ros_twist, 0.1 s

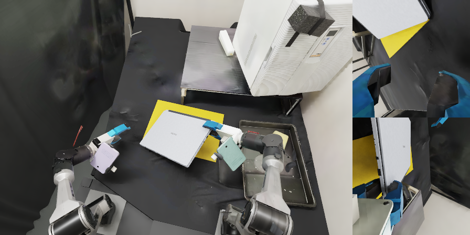R 343 -142 178, 47 70 -54, 15 54 83, 16. L 335 237 90, 67 -43 -61, -37 52 -77, 59. Camera -111 -40 969, 53 3 -85, 8 -100 1

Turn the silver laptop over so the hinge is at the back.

right_twist: {linear: {x: -0.004, y: -0.022, z: -0.034}, angular: {x: 0.09, y: 0.15, z: -0.10}}
right_gripper: {position: 0.001}
left_twist: {linear: {x: 0.018, y: -0.001, z: -0.007}, angular: {x: -0.23, y: 0.06, z: 0.12}}
left_gripper: {position: 0.060}
